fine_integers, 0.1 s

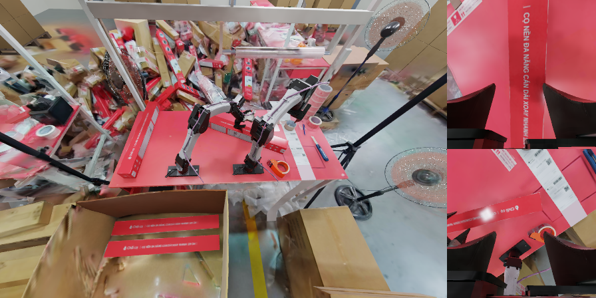R 181 -432 325, 38 -33 -86, -65 -76 0, 87. L 313 -215 124, -10 -68 -73, -86 43 -28, 87. Camera -415 1 902, 55 -6 -83, -5 -100 3
18145,-43249,32511,26902,-10048,7276,8700,31282,-21543,12425,12285,-22482,8114,8675

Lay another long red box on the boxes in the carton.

18155,-43250,32510,26894,-10052,7268,8700,30997,-21475,11959,12401,-22459,7945,8700
